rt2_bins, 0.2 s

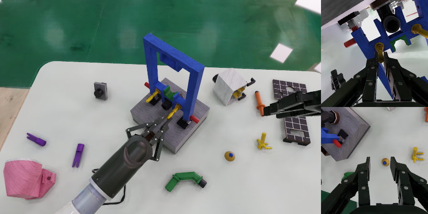R 462 -260 223, 27 36 -89, 1 -93 -37, 34. L 473 0 158, 77 -64 -1, 58 68 45, 9. Camera 238 -3 651, 49 4 -87, 2 -100 -3

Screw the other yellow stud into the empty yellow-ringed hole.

0 128 128 128 128 128 128 162 129 128 128 188 79 119 255
